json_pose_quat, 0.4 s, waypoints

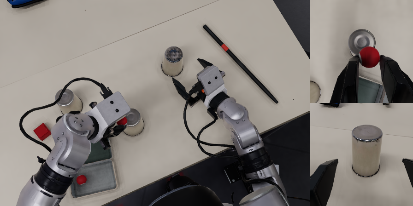R 359 -196 71, 94 21 -26, 22 -98 -1, 81. L 297 17 125, 6 -56 -82, -99 -14 2, 24. Camera 81 29 939, 26 -12 -96, -43 -90 0
{"right": {"position": [0.359, -0.196, 0.071], "rotation": [0.070, -0.789, -0.085, -0.605], "gripper": 0.081}, "left": {"position": [0.297, 0.017, 0.125], "rotation": [0.201, 0.723, -0.625, 0.217], "gripper": 0.024}}

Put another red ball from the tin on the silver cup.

{"right": {"position": [0.405, -0.183, 0.058], "rotation": [0.072, -0.791, -0.084, -0.602], "gripper": 0.070}, "left": {"position": [0.305, -0.010, 0.104], "rotation": [0.200, 0.723, -0.624, 0.217], "gripper": 0.000}}
